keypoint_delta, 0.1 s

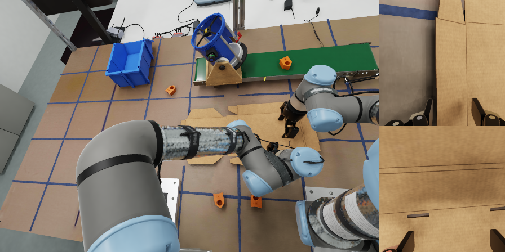R 228 843 346, -18 97 -13, -5 -14 -99, 88. L 145 835 206, -16 95 26, 4 -26 96, 50. Camera 859, -20 89 42, 98 22 0

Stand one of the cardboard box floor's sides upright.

R501504501500500499500499499 L499504499498502496498499505
